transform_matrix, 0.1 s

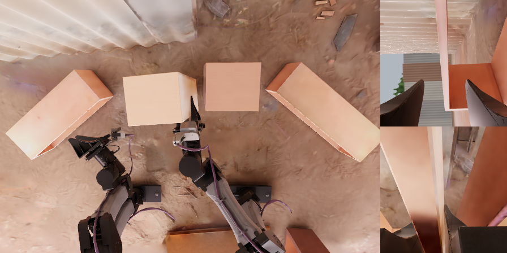R 415 -6 229, 100 7 -6, 8 -99 10, 11. L 272 401 141, 78 62 -4, -5 -1 -100, 46. Camera 490 -37 999, -20 4 -98, -1 -100 -3
right matrix: 0.056 0.081 0.995 0.415 0.100 -0.992 0.075 -0.006 0.993 0.096 -0.063 0.229; gripper: 0.011
left matrix: 0.624 -0.046 0.780 0.272 -0.781 -0.009 0.624 0.401 -0.021 -0.999 -0.041 0.141; gripper: 0.046

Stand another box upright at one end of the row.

right matrix: 0.018 0.029 0.999 0.437 0.009 -1.000 0.028 -0.003 1.000 0.009 -0.019 0.238; gripper: 0.000
left matrix: 0.624 -0.046 0.780 0.272 -0.781 -0.009 0.624 0.401 -0.021 -0.999 -0.042 0.141
